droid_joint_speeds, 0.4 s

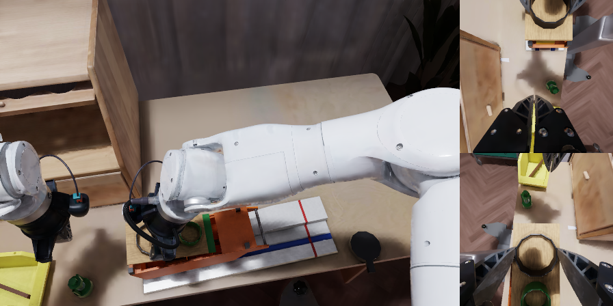R joints 10 -71 -26 -102 78 37 17, 345 108 140, -3 45 -89, 100 7 1, 70. L joints -51 -43 73 -112 -51 30 -46, 356 274 169, 0 0 -100, -100 -8 0, 0. Camera 88 -12 817, 54 -8 -84, -14 -99 0

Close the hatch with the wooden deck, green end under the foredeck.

[0.01, 0.01, -0.03, -0.02, -0.02, 0.04, 0.00, 0.66, 0.00, 0.00, 0.00, 0.00, 0.00, 0.00, 0.00, 1.00]
